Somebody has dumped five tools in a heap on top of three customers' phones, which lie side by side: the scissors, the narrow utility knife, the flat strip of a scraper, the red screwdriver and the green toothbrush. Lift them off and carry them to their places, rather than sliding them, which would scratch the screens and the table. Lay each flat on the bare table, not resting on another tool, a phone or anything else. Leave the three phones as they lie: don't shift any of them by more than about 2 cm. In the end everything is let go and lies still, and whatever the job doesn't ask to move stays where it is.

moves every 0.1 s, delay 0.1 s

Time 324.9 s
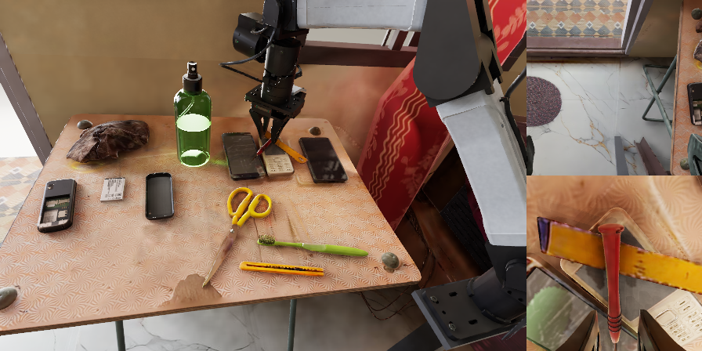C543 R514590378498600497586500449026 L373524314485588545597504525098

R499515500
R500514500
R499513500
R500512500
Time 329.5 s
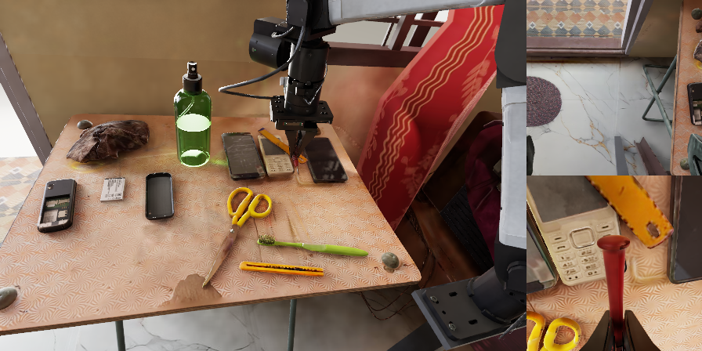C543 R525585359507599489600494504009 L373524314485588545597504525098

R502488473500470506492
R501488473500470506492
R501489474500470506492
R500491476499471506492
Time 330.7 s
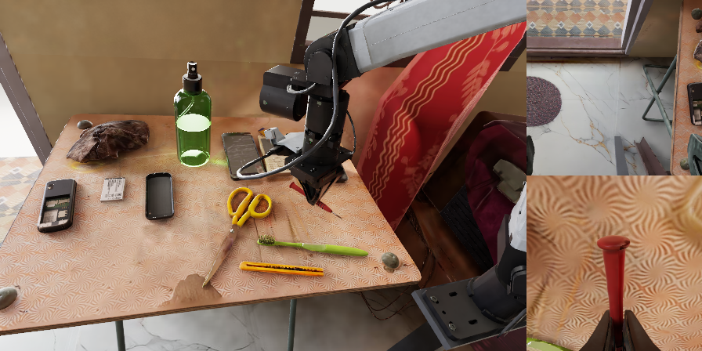C543 R533595339514598488576498565009 L373524314485588545597504525098

R488501498502498506492
R489498498501498505492
R491499498500498504492
R492500498500499503492
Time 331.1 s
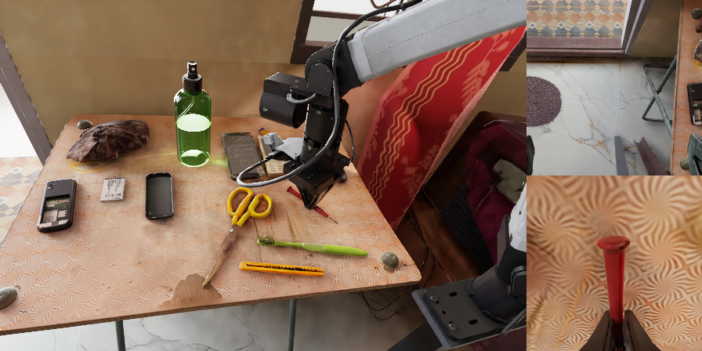C543 R533597339512599489576498565009 L373524314485588545597504525098

R493502497500499503492
R494503497
R494503497
R494502497
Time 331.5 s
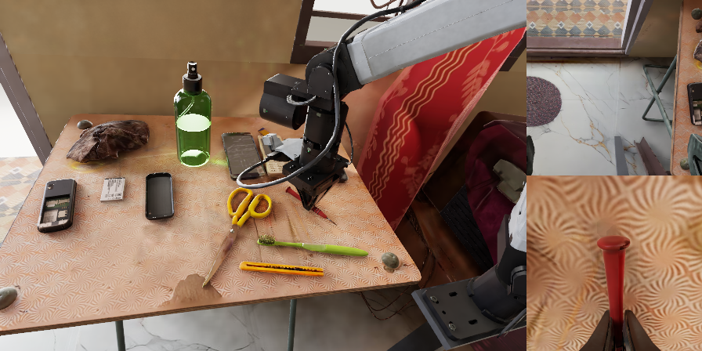C543 R532598339511599490576499565009 L373524314485588545597504525098

R494502497
R494502497
R494502497
R494502496
R494502496
R494501496
R494501496
R494502497499499502518
R494501497499499502518
R494501497499499502515
R494499496
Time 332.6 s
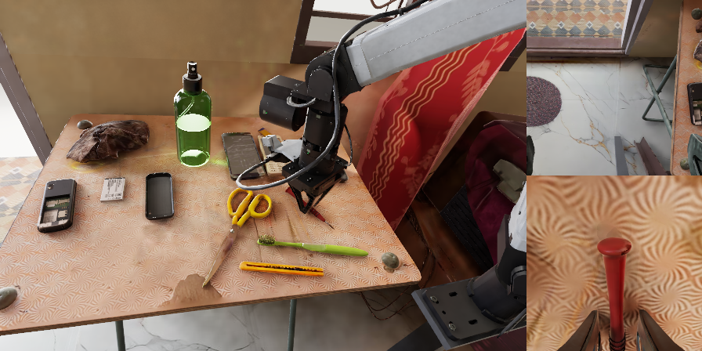C543 R532599339510599490576499565025 L373524314485588545597504525098

R495499496
R495498496
R495491496
R494484497
R494461501
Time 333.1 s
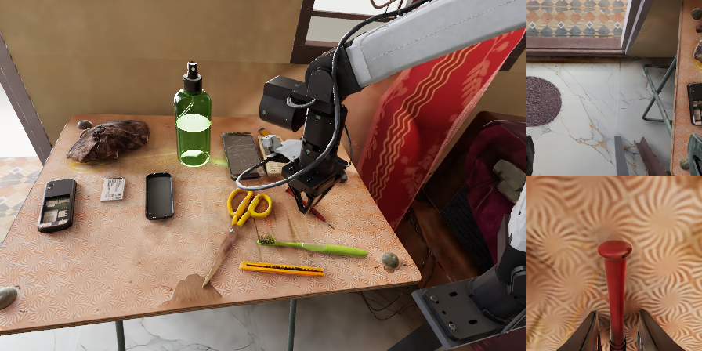C543 R532599339510599490576499565026 L373524314485588545597504525098

R494439505
R495441519501499504505
R501452528502499505505
R509468535502500504500
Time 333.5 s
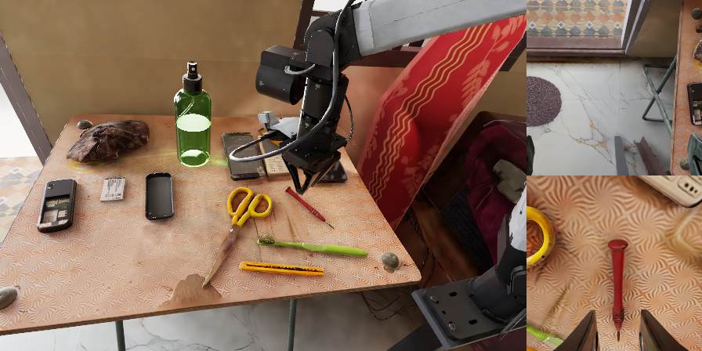C543 R529586345507599492576500566030 L373524314485588545597504525098

R507479525
R502485527502498503500
R500490529503498503500
R499493532503498503500
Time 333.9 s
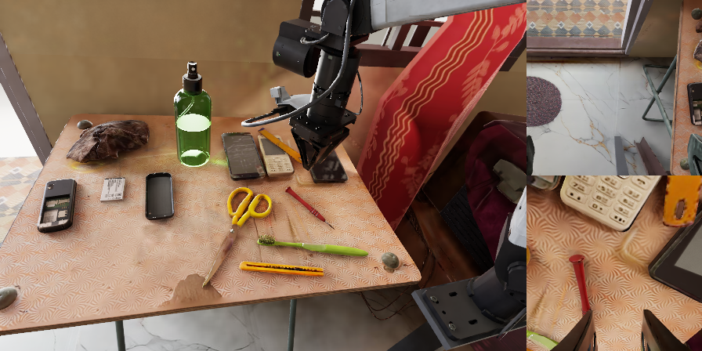C543 R532583353505600493577501564030 L373524314485588545597504525098

R500495532503499503500
R497494523503499503500
R495495519503498502500
R494496518502498502500
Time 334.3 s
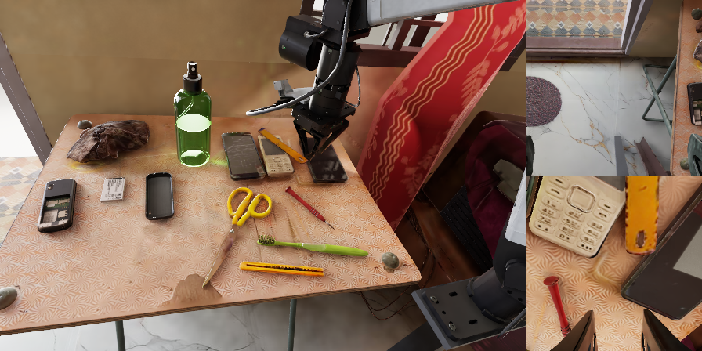C543 R533584361504600494577501564030 L373524314485588545597504525098

R494497519502499502500
R496497517502499502500
R496496515502499502500
R495495514502499503500
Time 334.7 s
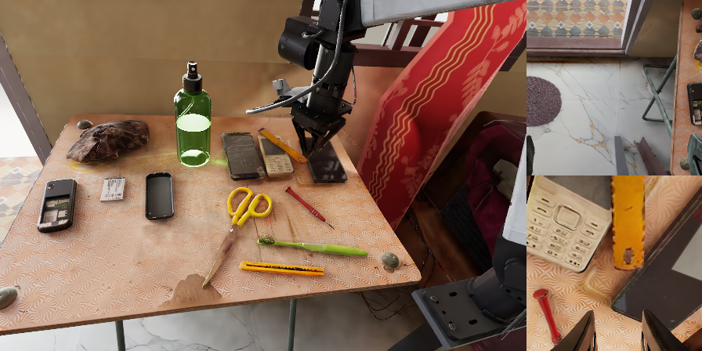C543 R533585364505600494576501564030 L373524314485588545597504525098

R494495515502499503500
R495495515502499503500
R494494512502499503500
R494493509502500503500
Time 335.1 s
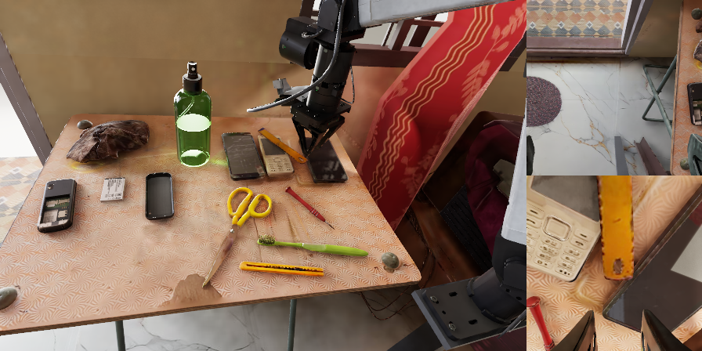C543 R534586367504600494576501565030 L373524314485588545597504525098

R493493507502500502500
R493492507502500502500
R493492507502500503500
R494493505502500502500
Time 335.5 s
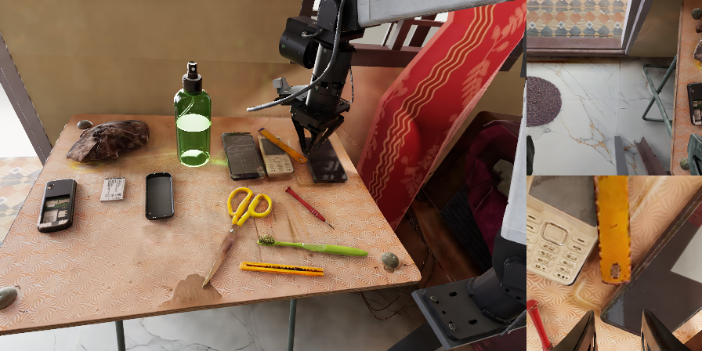C543 R533586368504600494576501565030 L373524314485588545597504525098

R495493505
R495493505
R495493505
R495493505
R495493505
R495493504
R497495503
R499498500
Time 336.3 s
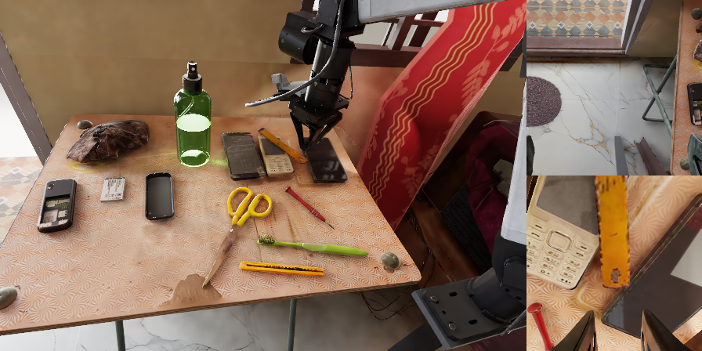C543 R532584369502600496576501565030 L373524314485588545597504525098

hold
hold
R500509499500499500506
R500517499500498500506
R500523498
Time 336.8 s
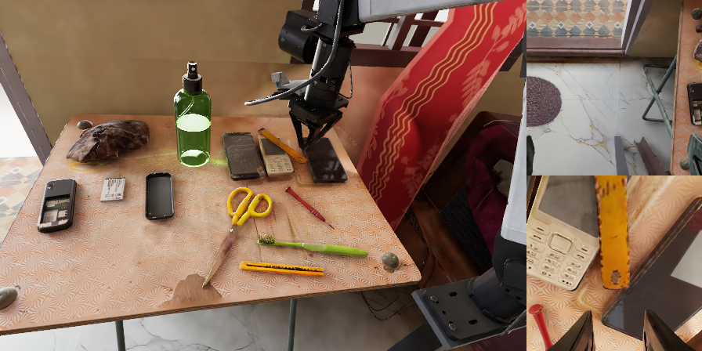C543 R532585369502600496576501565034 L373524314485588545597504525098

R501520497
R500518498
R499515499
R500515499
